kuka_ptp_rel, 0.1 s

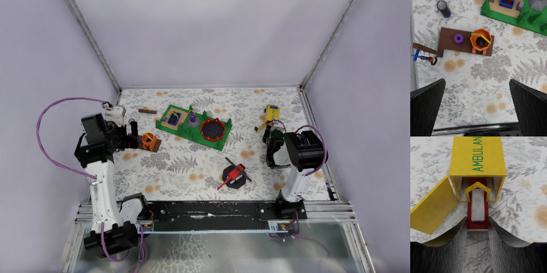R joints 5 110 23 69 18 5, 402 -319 39, 94 -22 -28, -22 -97 0, 30. L joints 17 54 65 -54 17 14, 244 340 263, 76 -6 -64, -8 -100 0, 88. Camera -170 14 965, 51 2 -86, 0 -100 -2

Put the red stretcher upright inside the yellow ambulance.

R: PTP_REL {A1 -0.33, A2 0.59, A3 0.46, A4 0.43, A5 -0.61, A6 -0.16}
R: GRIP(0.4)
L: GRIP(89.2)
